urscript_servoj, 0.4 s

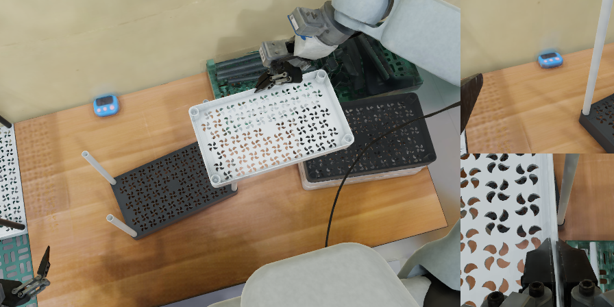R joints -119 -45 84 89 67 -19 -62, 490 -81 330, -3 58 -82, 100 5 0, 4. L joints 103 -69 -100 -116 -35 25 69, 299 458 291, 90 -36 -25, -37 -93 1, 101. Camera 91 83 1208, 30 -8 -95, -25 -97 0
servoj([-2.0767, -0.7874, 1.4691, 1.5520, 1.1665, -0.3243, -1.0856]) # right
rq_move(245) # right
servoj([1.8055, -1.1985, -1.7446, -2.0176, -0.6047, 0.4383, 1.2117]) # left
rq_move(0) # left

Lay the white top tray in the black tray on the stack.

servoj([-2.0133, -0.5787, 1.3775, 1.5197, 1.0417, -0.2309, -1.2264]) # right
rq_move(255) # right
